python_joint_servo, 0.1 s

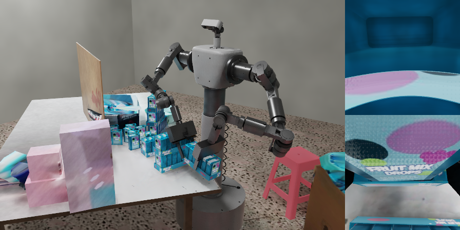R joints -33 114 21 -51 59 67 -29, 380 235 122, -3 51 -86, 100 5 0, 88. L joints 44 47 -35 -110 -75 83 33, 374 344 103, -2 -38 -92, -100 -3 3, 88. Camera 1334 1479 922, -53 -78 -34, -83 56 0
right.servo_j([-0.584, 1.982, 0.373, -0.896, 1.024, 1.172, -0.500])
right.gripper.move(0.088)
left.servo_j([0.774, 0.821, -0.611, -1.920, -1.312, 1.452, 0.576])
left.gripper.move(0.088)

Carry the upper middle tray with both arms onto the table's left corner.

right.servo_j([-0.586, 1.981, 0.371, -0.898, 1.021, 1.167, -0.498])
right.gripper.move(0.084)
left.servo_j([0.780, 0.820, -0.612, -1.924, -1.309, 1.445, 0.573])
left.gripper.move(0.047)
